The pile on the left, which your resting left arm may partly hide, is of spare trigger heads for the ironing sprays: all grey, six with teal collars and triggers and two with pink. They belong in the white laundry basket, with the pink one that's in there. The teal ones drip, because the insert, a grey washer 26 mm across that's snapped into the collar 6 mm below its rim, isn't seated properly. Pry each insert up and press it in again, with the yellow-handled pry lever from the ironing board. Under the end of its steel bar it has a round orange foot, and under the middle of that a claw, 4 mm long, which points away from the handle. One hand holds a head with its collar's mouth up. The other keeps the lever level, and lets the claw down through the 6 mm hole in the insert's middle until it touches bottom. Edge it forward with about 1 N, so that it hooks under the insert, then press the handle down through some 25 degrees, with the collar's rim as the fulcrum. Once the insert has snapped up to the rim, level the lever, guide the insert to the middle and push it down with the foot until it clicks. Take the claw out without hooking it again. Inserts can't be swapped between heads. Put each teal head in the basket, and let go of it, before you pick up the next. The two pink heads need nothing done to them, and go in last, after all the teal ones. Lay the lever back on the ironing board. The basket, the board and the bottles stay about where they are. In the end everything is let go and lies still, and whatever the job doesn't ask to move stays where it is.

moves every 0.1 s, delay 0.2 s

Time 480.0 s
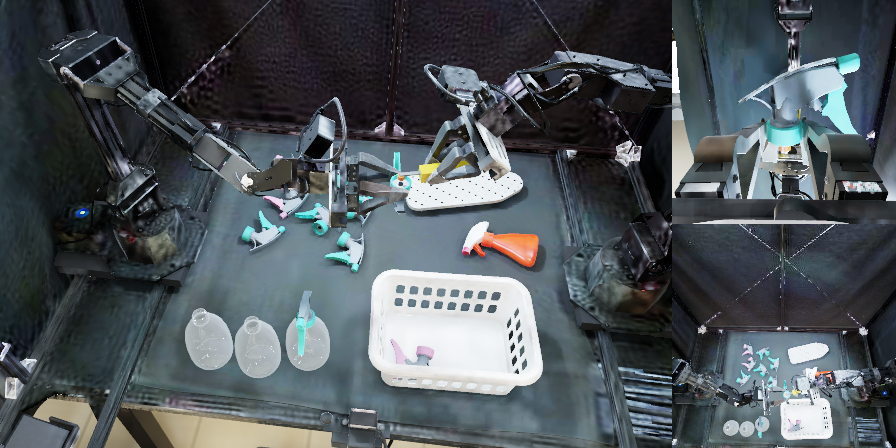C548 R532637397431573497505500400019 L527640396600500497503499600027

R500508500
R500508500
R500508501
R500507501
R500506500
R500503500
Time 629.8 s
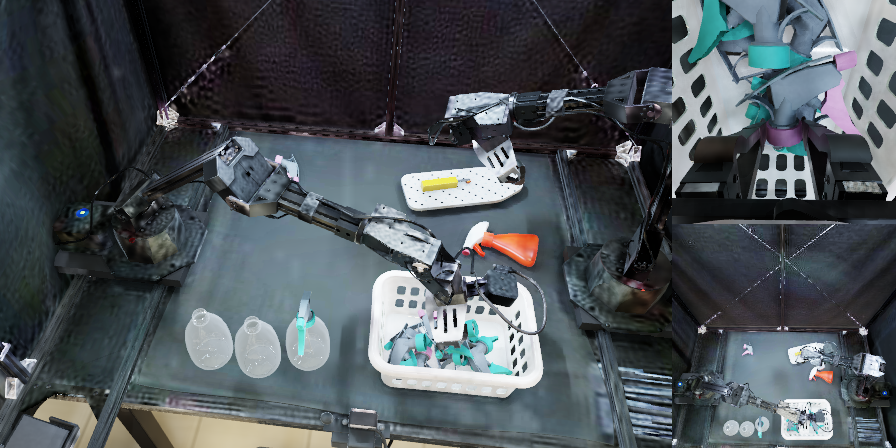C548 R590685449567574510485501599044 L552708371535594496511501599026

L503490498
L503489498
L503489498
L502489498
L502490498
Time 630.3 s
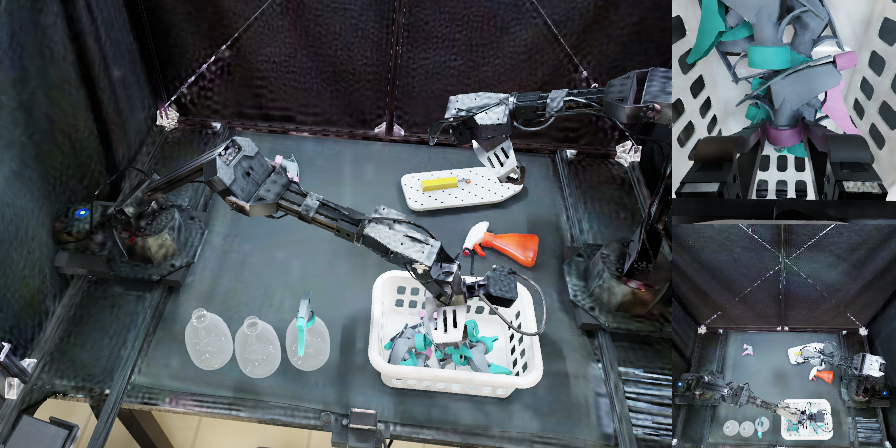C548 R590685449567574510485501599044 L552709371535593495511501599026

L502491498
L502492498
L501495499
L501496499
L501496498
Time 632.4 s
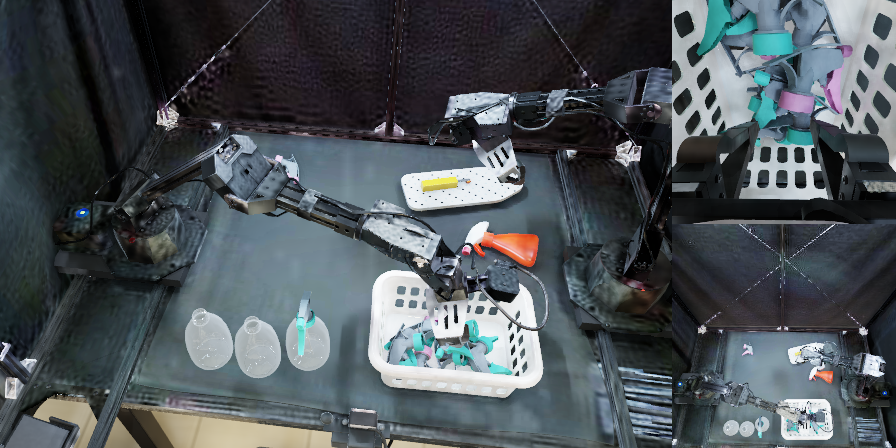C548 R590685449567574510485501599044 L551704371534594496508502600043

L466446538495472506500
L460470555497468508500
L458490568498466509500
L458502573499465509500
L458505573499465508500
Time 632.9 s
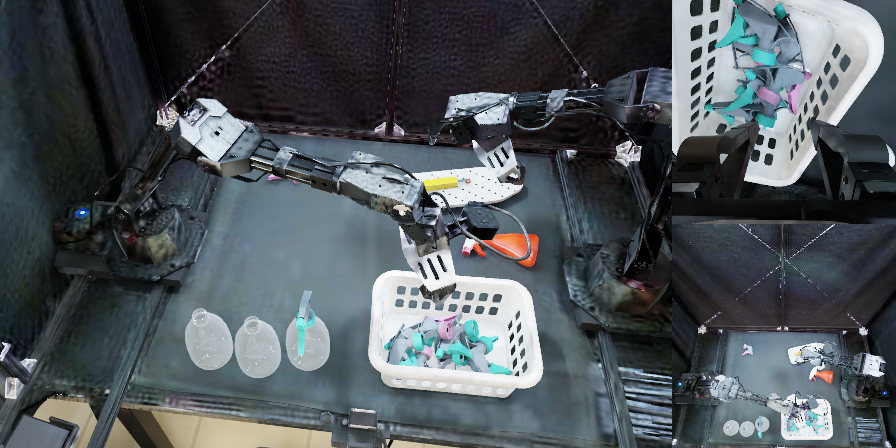C548 R590685449567574510485501599044 L537687386527596502469507595043

L457506571499464507500
L456507570500464506500
L456508570500463505500
L456509569500462505500
L456509568500461504500
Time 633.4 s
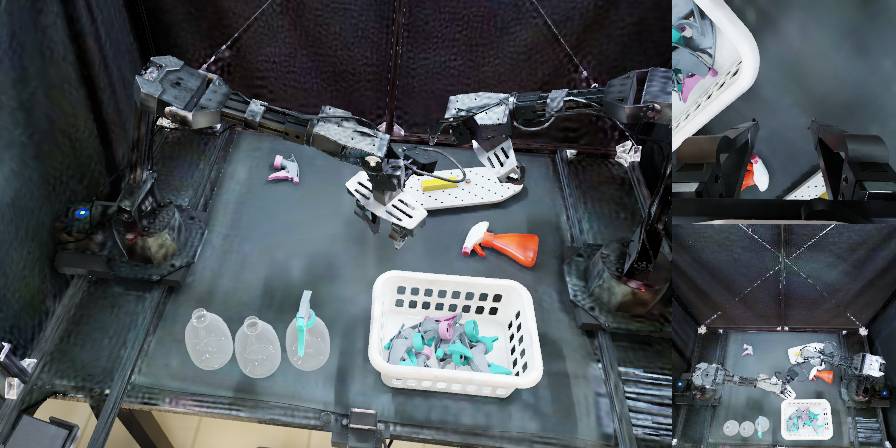C548 R590685449567574510485501599044 L519688415514599510423504564043

L455510568500460503500
L455510567501459502500
L455510566501459502500
L456511565501458502500
L455511564501457502500
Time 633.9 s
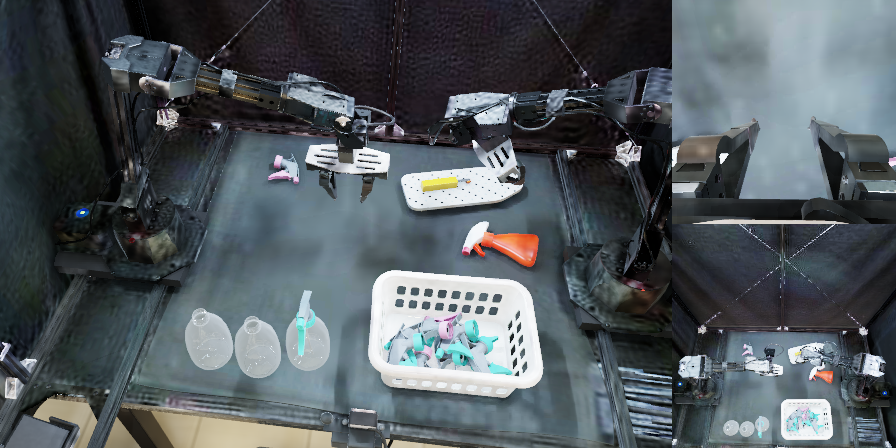C548 R590685449567574510485501599044 L504690440505599514401503514043

L455512562501457502500
L454512562501457501500
L455513561501456501500
L455513561501455500500
L455519558501455502500
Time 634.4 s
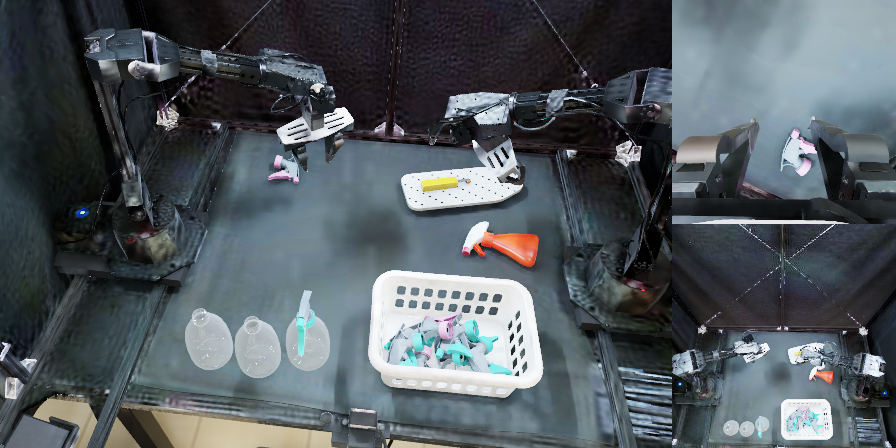C548 R590685449567574510485501599044 L486693470497599515417505445043

L456524556500456503500
L460538546498461507500
L464547538496465510500
L474542525496475509500
L482532516497484507500
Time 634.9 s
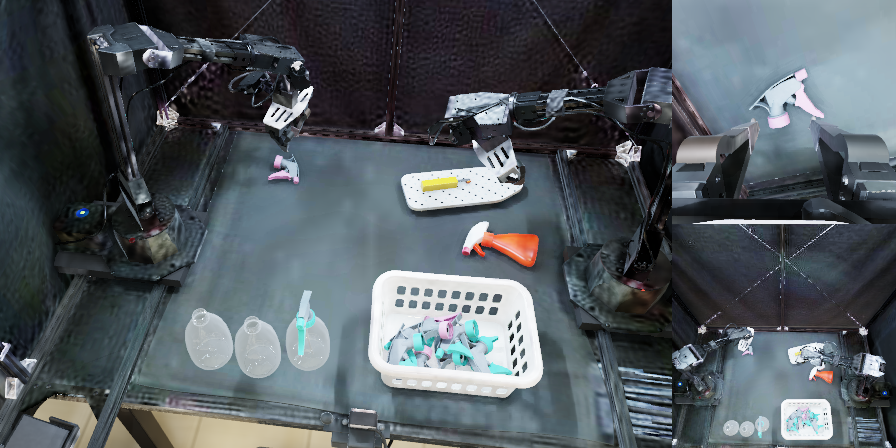C548 R590685449567574510485501599044 L472701492488599511461506408043

L489520507498492505500
L493513503498496504500
L494508501498497503500
L494507500498498503500
L493507500498498503500
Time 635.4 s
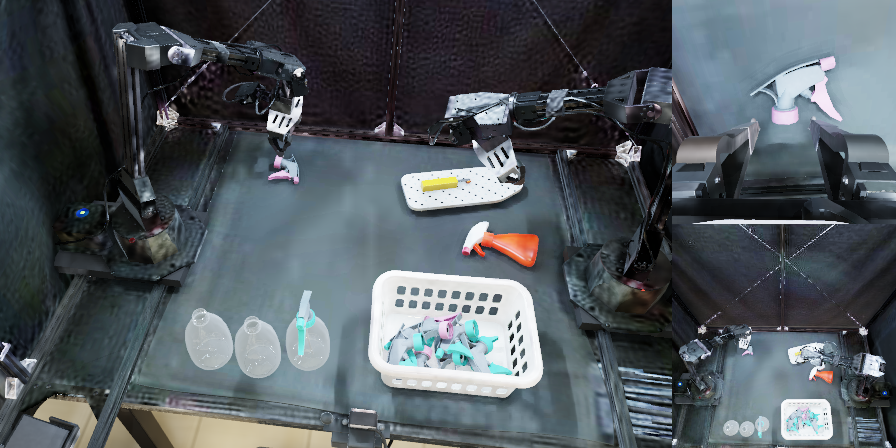C548 R590685449567574510485501599044 L468709497481598506477502403043

L494507499498498503500
L495505499
L496503500
L498502499
hold
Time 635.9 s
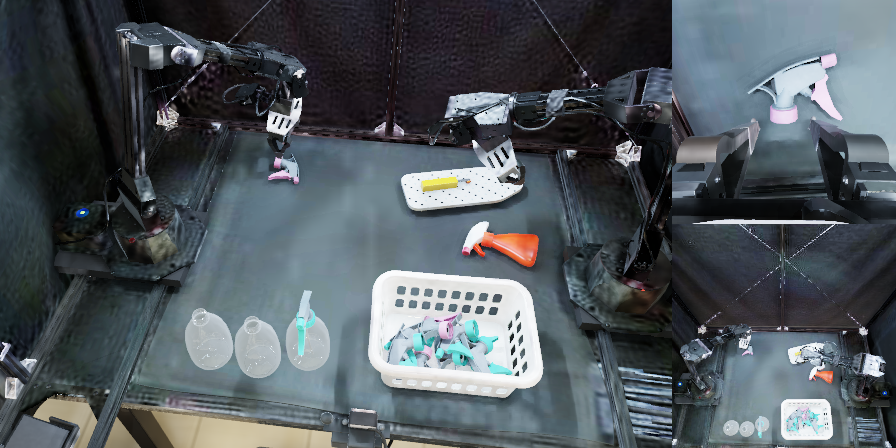C548 R590685449567574510485501599044 L467710497479598504479500402043

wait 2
L499505500
L498509500
L495519500
L492527500501500500500
L492527499
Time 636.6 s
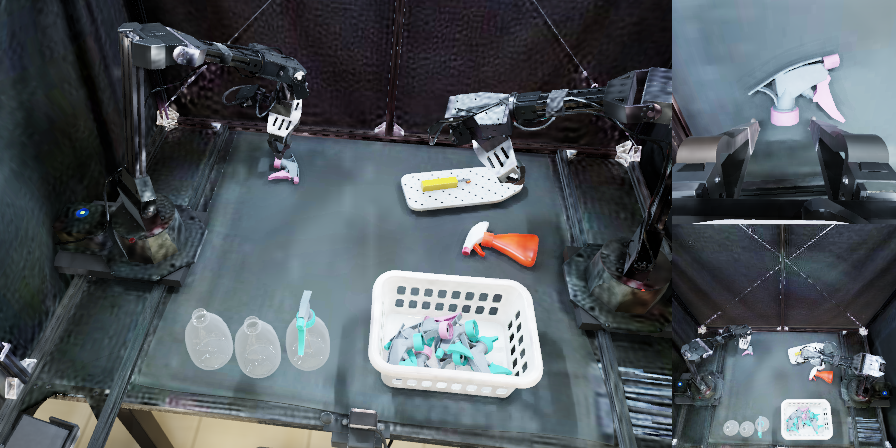C548 R590685449567574510485501599044 L466713498479598505479500402043

L492523499
L494515498
L495511498
L497507497
L497504498
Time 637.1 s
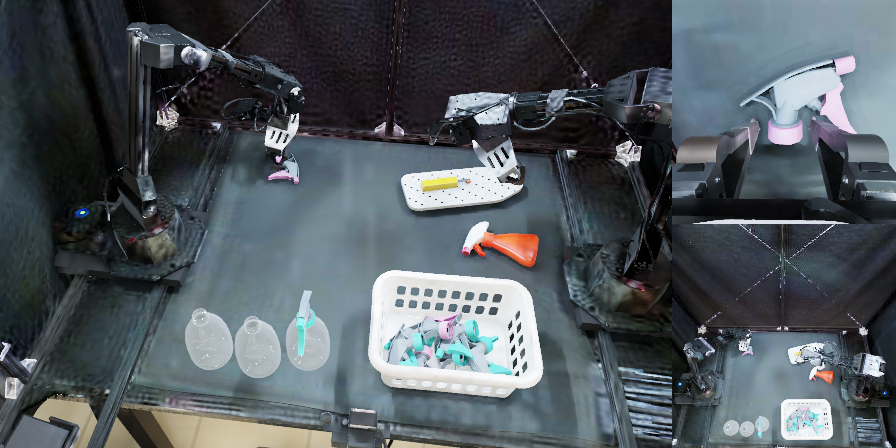C548 R590685449567574510485501599044 L465721498480598506479502402043

L497502498
L497502498
L497502498
L498502498
L499501498
L499501498
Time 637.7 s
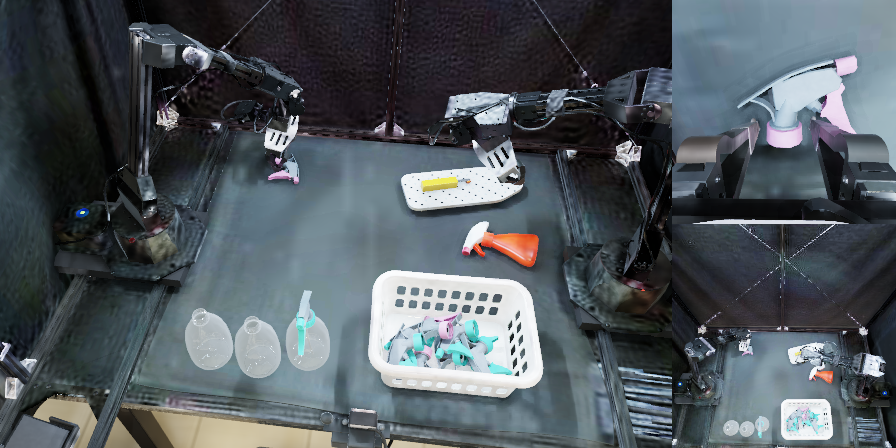C548 R590685449567574510485501599044 L464722498479598506479501402043

hold
hold
hold
L500500500500500500460
L500499500500500500460
L500500500499500500470
